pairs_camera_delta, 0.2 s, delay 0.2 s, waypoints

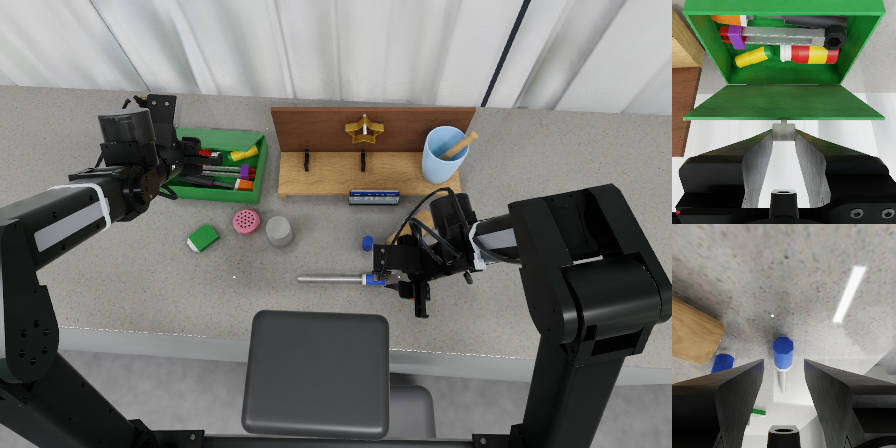R 102 97 794, -54 30 78, -2 93 -38, 35. L -261 -136 753, 7 -40 91, -100 -7 5, 20. Camera 814, -2 -37 -93

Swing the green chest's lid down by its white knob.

R: position x=+0 y=+0 z=+0 rotation rx=+0.3 ry=+0.0 rz=-0.3 grip=+1 | L: position x=+1 y=+63 z=+50 rotation rx=-3.0 ry=+0.0 rz=+0.1 grip=-13
